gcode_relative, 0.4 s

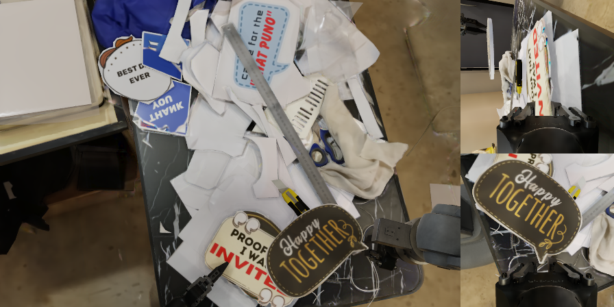R 306 -242 113, 5 20 -98, 98 -20 1, 17. L 263 52 21, 65 -66 -38, -26 27 -93, 27. Camera 197 36 1245, 26 0 -97, 2 -100 0

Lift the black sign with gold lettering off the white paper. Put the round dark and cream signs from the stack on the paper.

T1 G91 G1 X-9.2 Y26.0 Z-9.1 A0.5 B0.1 C-2.6 S0.0
T2 G91 G1 X-23.5 Y29.1 Z7.4 A0.6 B0.6 C-0.7 S29.2
